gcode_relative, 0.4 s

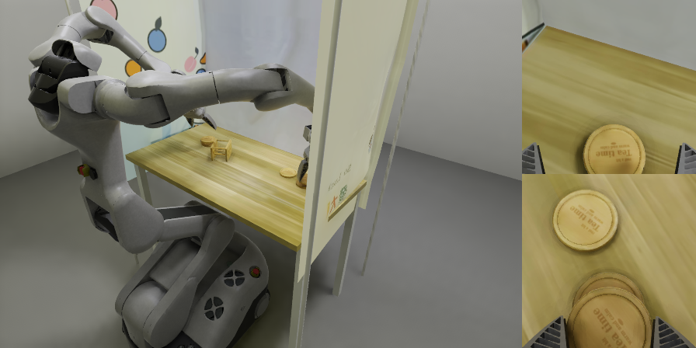R 626 -341 50, 15 27 -95, 87 -49 0, 72. L 629 263 108, 55 20 -81, 35 -94 0, 114. Camera -397 -884 766, 67 52 -53, 61 -79 1

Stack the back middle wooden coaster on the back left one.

T1 G91 G1 X6.7 Y11.6 Z-6.1 A0.0 B0.0 C0.0 S58.9
T2 G91 G1 X0.0 Y0.0 Z0.0 A0.0 B0.0 C0.0 S115.9
